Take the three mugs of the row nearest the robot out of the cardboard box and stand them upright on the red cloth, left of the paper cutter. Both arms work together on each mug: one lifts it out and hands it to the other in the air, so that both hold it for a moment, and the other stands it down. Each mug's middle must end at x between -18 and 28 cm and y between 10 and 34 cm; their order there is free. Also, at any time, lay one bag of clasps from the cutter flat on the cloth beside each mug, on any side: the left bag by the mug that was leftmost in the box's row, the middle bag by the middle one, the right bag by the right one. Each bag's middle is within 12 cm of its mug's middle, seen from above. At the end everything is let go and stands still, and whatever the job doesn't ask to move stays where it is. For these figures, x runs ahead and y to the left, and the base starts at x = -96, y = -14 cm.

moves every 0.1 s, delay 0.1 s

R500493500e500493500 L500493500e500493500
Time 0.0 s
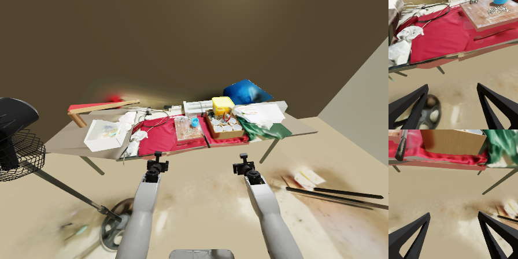C542 R580686363507562578599485503089e574654212 L435683367490559580599516501089e445654214 E500542

R498488499e500486499 L497484502e500486501
R498482498e500480499 L497478502e499480501
R499480499e500478499 L499476501e500478501
R499479499e500478499 L498476501e500478501
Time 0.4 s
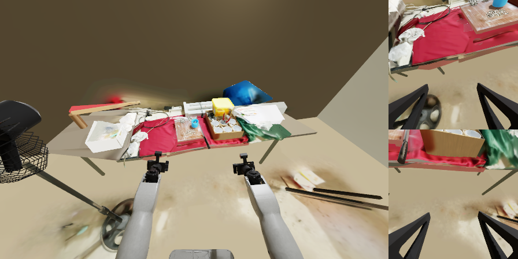C542 R583684361506562578599485504089e577653210 L438681364490559580599515501089e449653212 E500542

R499478500e500478500 L498476502e499478501
R499478500e500478500 L498476502e499477501
R499478500e500477500 L498475501e499477501
R499479499e500477499 L498475501e499477501
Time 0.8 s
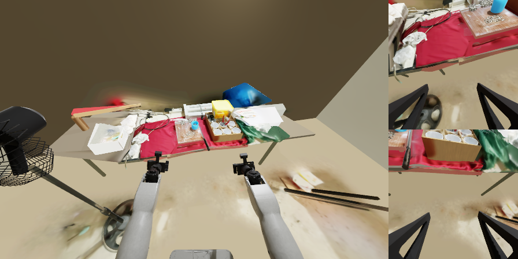C542 R584683363506562578599485504089e580652212 L440681365489559580599515502089e451652213 E500542

R500479499e500477499 L498476502e499477501
R500478499e500478500 L498476502e500478501
R499477500e500478500 L498476501e500478501
R499478500e500478500 L498475501e499478501
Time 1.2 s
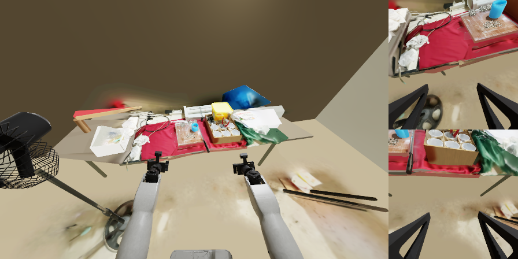C543 R584684360506562578599485504089e580653209 L440681363489559580599515502089e451653211 E500542

R500477500e500477500 L498476502e499477501
R500477500e500477500 L498475502e499477501
R500477500e500477500 L498475501e499477501
R500478500e500478500 L498476501e500478501
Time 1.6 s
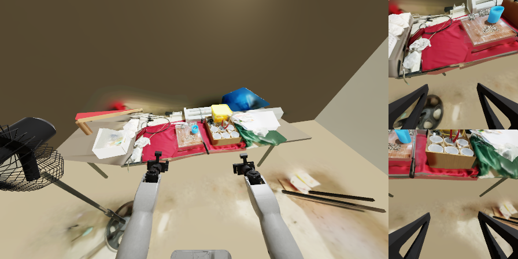C543 R582685360507562578599485503089e576655209 L437683365490559580599515501089e448654212 E500542

R500478500e500478500 L497476502e499478501
R500478500e500478500 L498476501e499478501
R499477500e500477500 L498476501e499477501
R500477500e500477500 L498475502e499477501
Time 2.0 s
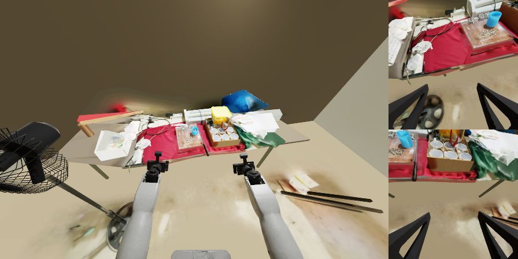C542 R583683364506562578599485505089e579652213 L438680366489559580599515502089e450651214 E500542

R500477500e500477500 L497475502e499477501
R500478500e500478500 L498475502e499478501
R500478500e500478500 L498476501e500478501
R500478500e500478500 L498476501e500478501
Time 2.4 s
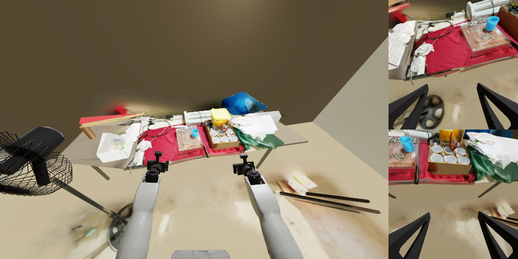C542 R581684362507562578599485503089e574653211 L436682366490559580599515501089e446653214 E500542

R500477500e500477500 L498475502e499477501
R500477500e500477500 L498476502e499477501
R500478500e500477500 L498476501e499477501
R500479500e500479500 L498477501e499479501
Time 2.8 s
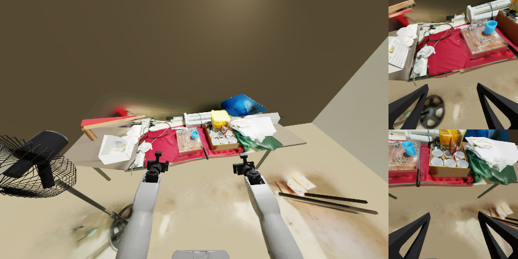C543 R581685362505562578599485505089e577655211 L436683364489559580599515502089e448655212 E500542

R500486500e500486500 L497484501e499486501
R500492500e500493500 L497491502e499492501
R500497500e500497500 L498495502e499497501
Re500498500 L498496501e500498501
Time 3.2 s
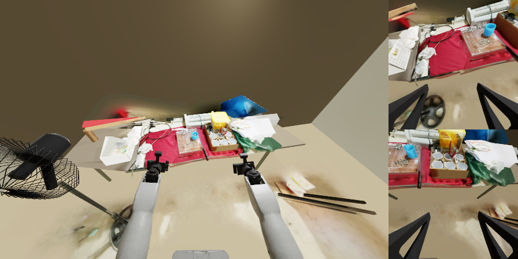C543 R584686361506562579599485505089e580655211 L439683364489559580599515502089e452655212 E500542

Re500498500 L498496501e500498501
L498497502
L499497501
L499498500
hold
L500498501
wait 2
B505500501
B510500501
B515500500
B518500500
B519500500
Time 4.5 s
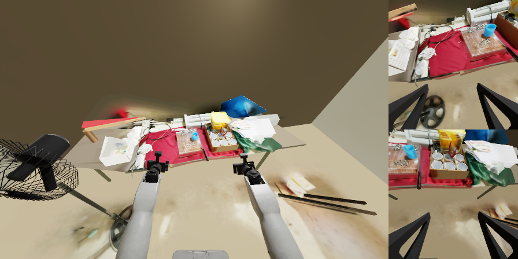C543 R584686363506562579599485505089e580655212 L439684365489559580599515502089e452655213 E500542

B519500500
B519500500
B520500500
B520501500
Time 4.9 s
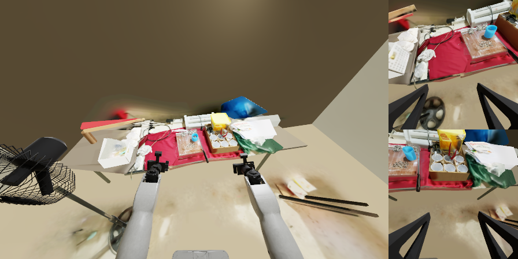C542 R584684364506562579599485504089e579654213 L439682367490559580599515502089e450654215 E500542

B520501500
B520501500
B519501500
B519501500
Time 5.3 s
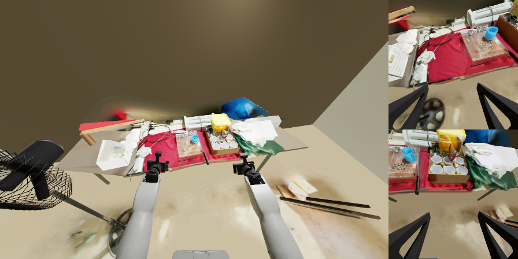C543 R584685363506562579599485504089e579655212 L439683367490559580599516501089e450655215 E500542

B519501500
B519501500
B520501500
B520501500
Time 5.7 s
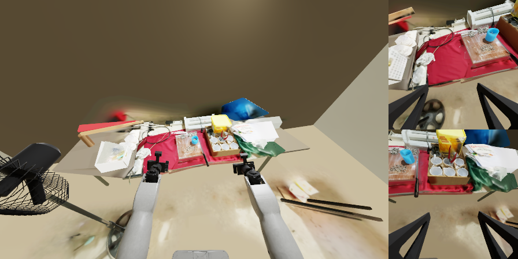C543 R583687362506562579599485504089e579656211 L439684365489559580599516502089e450656213 E500542

B520501500
B520501500
B519501500
B519501500
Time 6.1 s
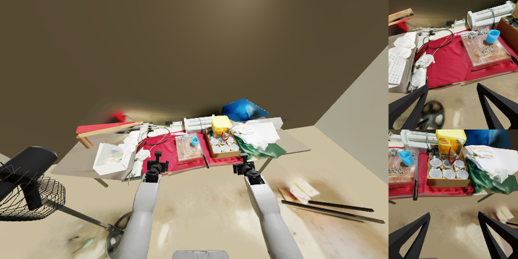C542 R585688367506562579599485504089e581657216 L441685370490559580599516502089e452657218 E500542

B519501500
B519501500
B520501500
B520501500
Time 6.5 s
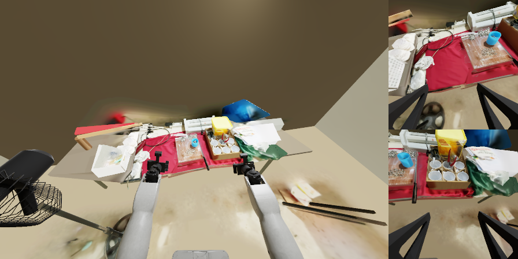C542 R584687363506562579599485504089e580656212 L440684366489559580599516502089e451656214 E500542

B520501500
B520501500
B520501500
B519501500
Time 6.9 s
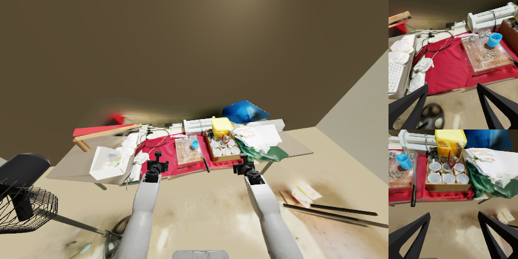C542 R580689364506562579599485504089e575659213 L435687367489559580599516502089e447658214 E500542

B519502500
B519502500
B520502500
B520501500
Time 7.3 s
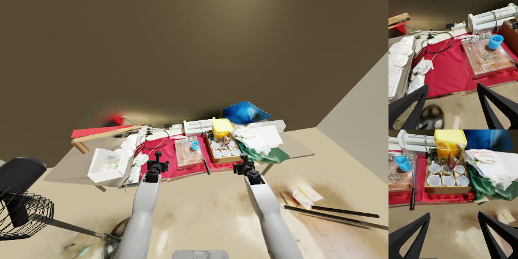C543 R583685362506562579599485504089e578654211 L438682365489559580599516502089e449654213 E500542

B520501500
B520501500
B519501500
B519501500
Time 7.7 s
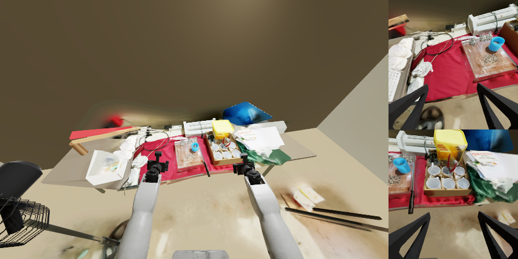C543 R587684360506562579599485504089e582653209 L442681363490559580599516501089e453653211 E500542

B519502500
B519502500
B520502500
B520502500
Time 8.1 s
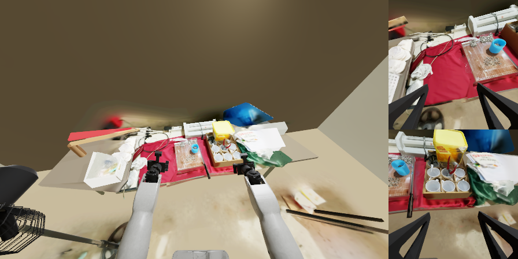C542 R582684365507562578599485503089e575653214 L437682370490559580599516500089e446653218 E500542

B520501500
B520501500
B519501500
B519501500
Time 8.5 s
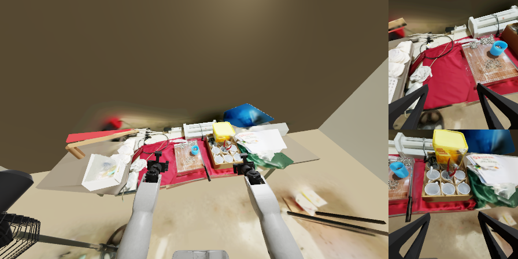C542 R580682366506562579599485503089e575651215 L436680370490559580599516501089e446651217 E500542

B519501500
B520502500
B520502500
B520502500
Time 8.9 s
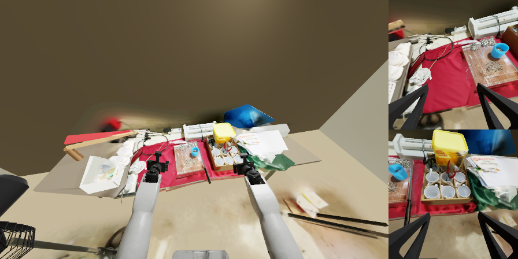C542 R584681367506562579599485504089e579650216 L439679370490559580599516502089e450650218 E500542

B520501500
B519501500
B519501500
B519501500
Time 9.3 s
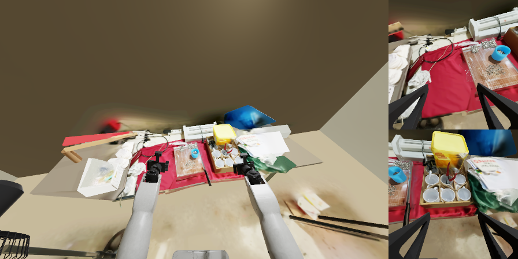C542 R581684364506562579599485504089e576654213 L436682368490559580599516501089e447654215 E500542

B520501500
B520502500
B520502500
B520502500
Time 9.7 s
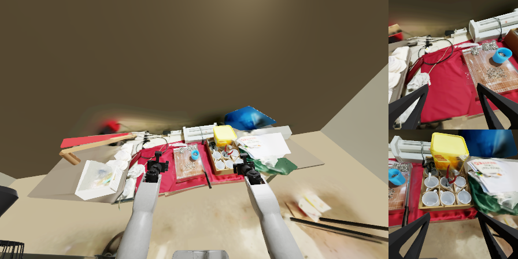C541 R583683363507562578599485503089e577652212 L439680368490559580599516501089e449652215 E500542

B519501500
B519501500
B519501500
B520501500
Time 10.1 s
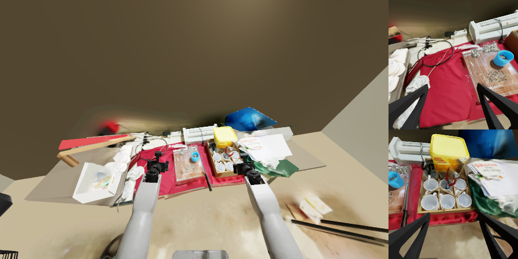C543 R583685363506562579599485505089e579654212 L439683366489559580599516502089e451654213 E500542

B520501500
B520502500
B520502500
B519502500
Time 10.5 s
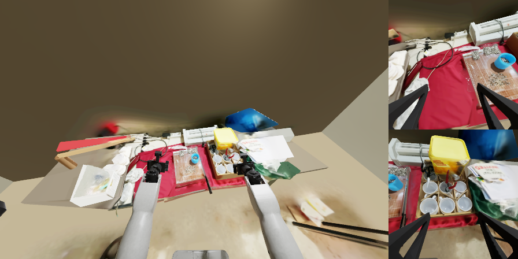C542 R583681365505562579599485505089e580651214 L438679367489559580599516503089e451651214 E500542

B519501500
B519501500
B520501500
B520501500
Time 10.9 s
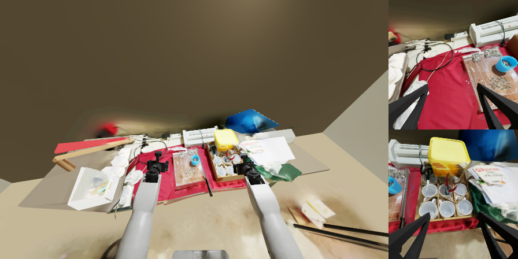C542 R583681363506562579599485504089e578650211 L438678366489559580599516502089e449650213 E500542

B515501500
B510501500
B505501500
hold
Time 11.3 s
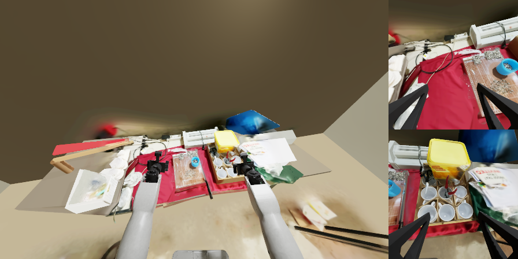C542 R585686363505562579599485505089e582655212 L441684365489559580599516502089e453655213 E500542

hold
hold
R500499495 B506502500
R501499491 B510502500
R501499487 B515503500
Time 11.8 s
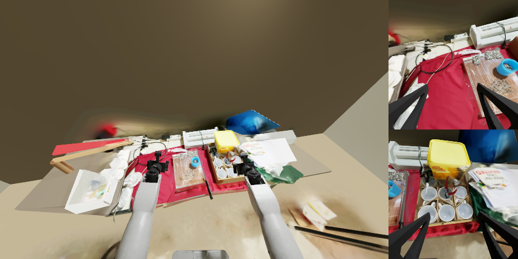C542 R585685362505561579599485505089e582655211 L441684365489559580599516502089e453655213 E500542

R502500486 B518503500
R502500486 B519503500
R502500487 B519503500
R502500486 B519503500
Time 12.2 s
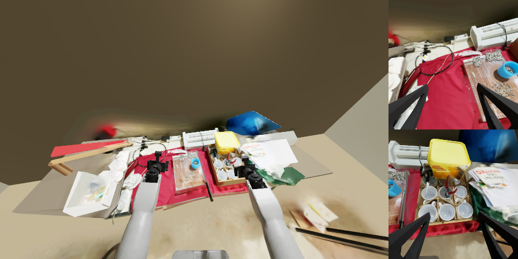C542 R583684359506562579599485504089e579653207 L438682368489559580599516502089e450653215 E500542

R502499486 B519503500
R502499486 B519503500
R501500487 B519503500
R502500487 B519503500
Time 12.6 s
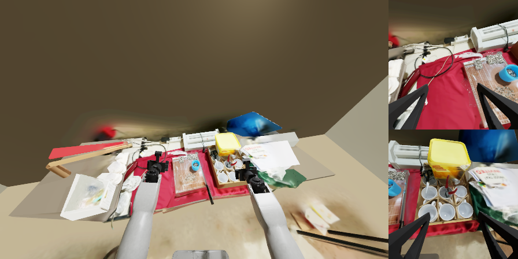C542 R582685353506562578599485504089e577653202 L437682368490559580599516501089e447654216 E500542

R502499487 B519503500
R502499486 B519503500
R502499486 B519503500
R502500486 B519503500
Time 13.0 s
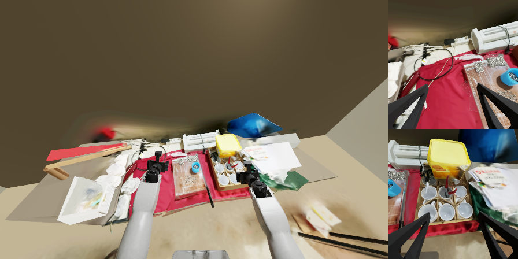C543 R582688345507562578599485503089e575656194 L436686367491559581599516500089e445657214 E500542

R502500487 B519503500
R502499487 B520503500
R502499486 B520503500
R502499486 B520504500
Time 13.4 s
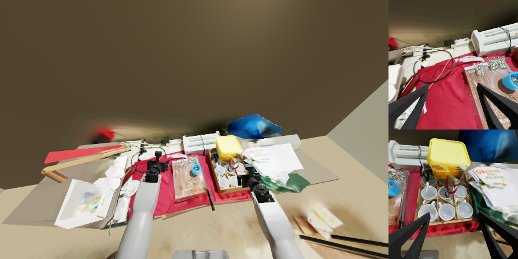C543 R585684339506562579599485504089e580651188 L439682364490559580599516501089e450654211 E500542

R501500486 B519504500
R501500487 B519504500
R502499487 B519503500
R502499486 B519503500
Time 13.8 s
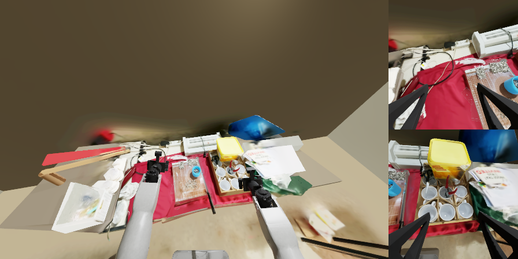C542 R585684339506562578599485504089e579650188 L438682368490559580599516501089e449653215 E500542

R502499486 B519503500
R501500486 B519503500
R501499487 B519503500
R502499487 B519503500
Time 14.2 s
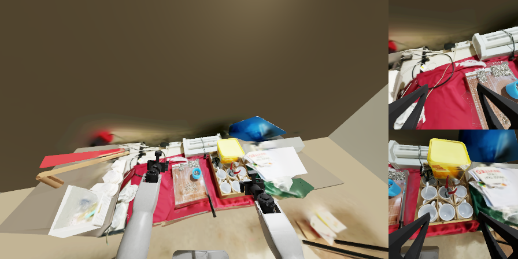C542 R584686332506562578599485503089e578650181 L437683367490559580599516501089e447655214 E500542

R502499487 B519503500
R502500486 B519503500
R501500486 B519503500
R502499486 B519503500
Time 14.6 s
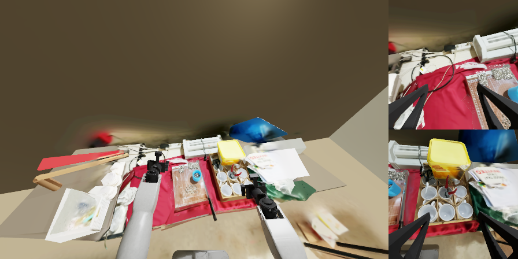C542 R588684328506562579599485505089e583647177 L440682366489559580599516502089e452653213 E500542

R501499486 B519503500
R501499487 B519503500
R501500487 B519503500
R502499486 B519503500
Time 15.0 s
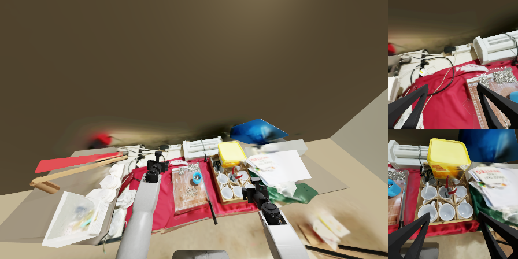C542 R588687322506562579599485504089e582647171 L440684366490559580599516502089e451656213 E500542

R502499486 B519503500
R501499486 B519503500
R501499487 B519503500
R501499487 B519503500
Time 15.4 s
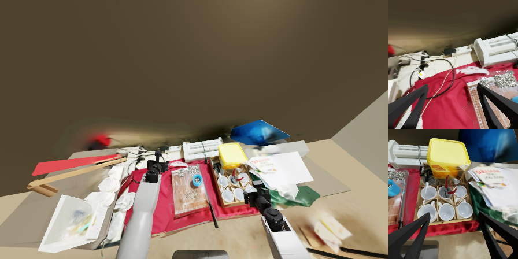C543 R587686316506562579599485504089e580644166 L438683365490559580599516501089e449655213 E500542

R502500486 B520503500
R501500486 B520503500
R501500486 B520503500
R501499487 B519504500
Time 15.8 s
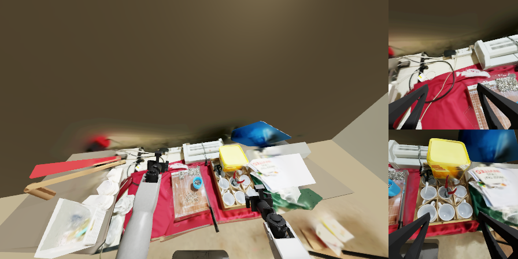C542 R590684314506562579599485505089e584640163 L440682366489559580599516502089e452653214 E500542

R501499486 B519504500
R500499491 B514503500
R500499496 B509502500
B505502500
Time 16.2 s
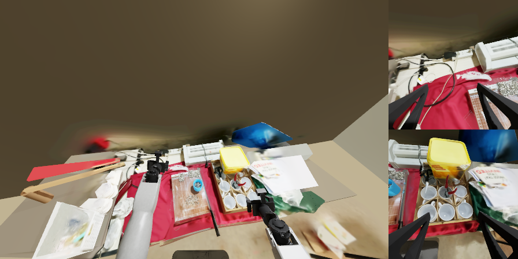C542 R591684309506562578599485504089e583637158 L441680365489559580599516502089e452652213 E500542

hold
hold
hold
hold
R496503499497497499460 L503501499497501499467
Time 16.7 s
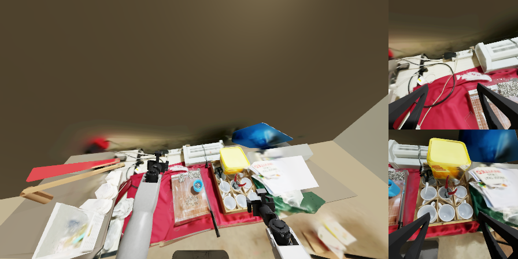C542 R591683308506562578599485504089e585637158 L441680365489559580599516502089e452652213 E500542

R491508499493493497460 L506504498495501499467
R487512500490490495460 L509505499493502498481
R486513502489488495462 L513504500492503497500
R486514502488487494478 L515506500490503497500
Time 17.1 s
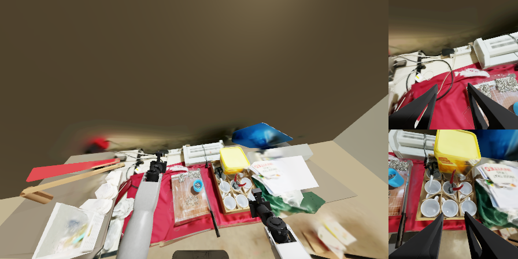C542 R585688307499571570597483518024e592638162 L444683364493566575599513498055e452652214 E500542

R488514502487487494493 L515508499489503497500
R488514503488487494500 L518511499488503496500
R488513504488487493500 L520512499488503496500
R488514503488487493500 L522516499487503496500
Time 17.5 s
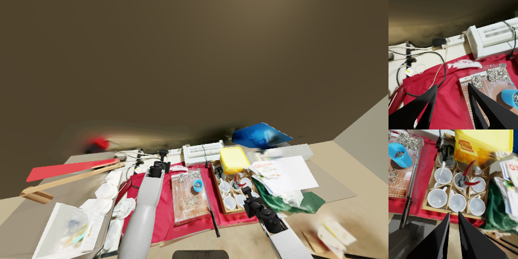C542 R578695306493584554590482539016e602639171 L452688362500577564599507492055e449651219 E500542

R489513503488488494500 L520519497486502497500e398467536
R492511505489489494500 L514527494484501498500e410469539
R486513503488490495500e433522513 L514538492482499499500e432473540
R479513498489492498500e448516512 L508537491484498500500e450477534
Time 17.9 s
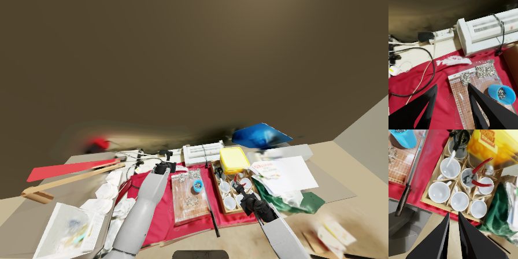C542 R576700307493591542581481555016e601643179 L461694362505583556599501489055e436648226 E500542

R481514499488491496500e465513518 L509540491487496500500e474486525
R483514502489490496500 L508537495493495501500e496494517
R490507507494493497500 L506523501498496500500
R494507505493493496500e496504519 L511521500499495499500
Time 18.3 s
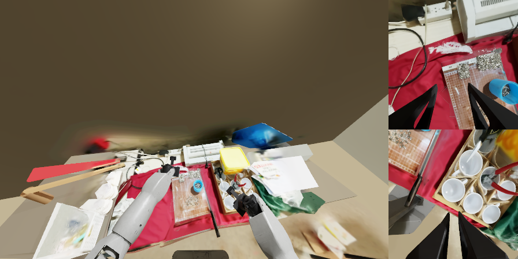C542 R567707306491596526573488568016e591647185 L465709359503589545600500494055e430645233 E500542

R493511502491491495500e496505523 L516526499500494500500
R489510502492493497500 L516523498500496499500e507499507
R487511503492492497500 L517524497499496499500e505498508
R493513503492491495500e494504522 L508522501500495500500
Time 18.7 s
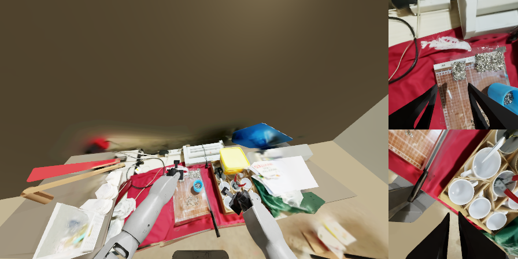C542 R563712305496599511562494578016e590649193 L473721357501590544600499501055e436646234 E500542

R498512505494493495500e486504517 L501518505501494501500
R493513504496496498500 L510516500500496500500
R490516500496496500500 L511513500
R495516500497497499500e475502503 L509510500500498500500e504498507
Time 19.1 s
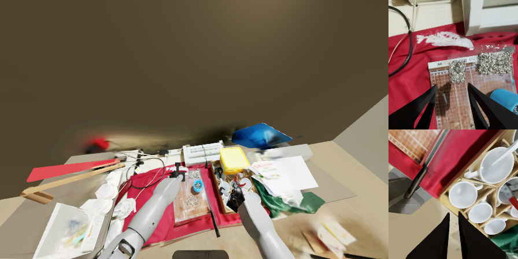C542 R562718306499600505558497582016e586651198 L474727357497589545600500506055e438647236 E500542

R498512501498498499500e468503500 L506507501e500497507
R492509500 L502504503501498500500
R488508497498498501500 L498504503
R495508499e476500501 L501503502
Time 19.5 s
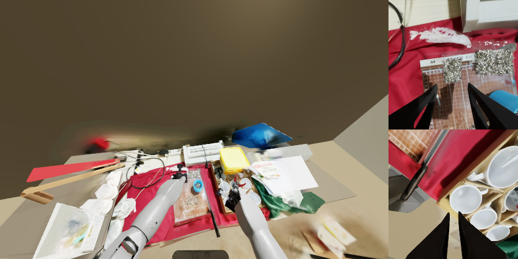C542 R561722305499600502555499584016e577652199 L476731357496589545600500508055e440647237 E500542

R501507500498499499500e472500500 L504503501500499500500
R496506500 L504503502500498500500
R488506498499498502500 L504502502
R495503499 L503500502e498497504
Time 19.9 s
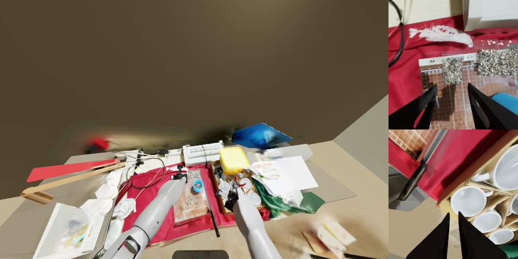C542 R560725305499600500554500584016e572652199 L477733357496589544600500510055e441647238 E500542

Re491499500 L501498502e496497504
R502499501e491499501 L499497503
L497498502
R496499500 L498498502
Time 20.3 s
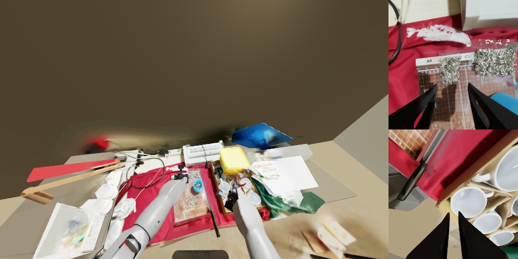C542 R562725306500600501554499584016e570652199 L478733357496589545600500509055e441647238 E500542

R497499500 L498498501
L499498501
L499498501
hold
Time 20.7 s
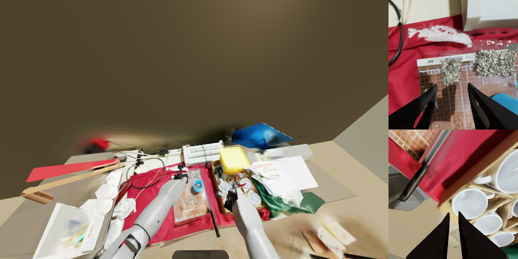C542 R561725306500600501554499584016e570652199 L477733357495589545600500510055e441646239 E500542

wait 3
R500506500 L499505504
R501513499499500499500 L497511508
R500518498 L496514510
R500515500e489499503 L500512509
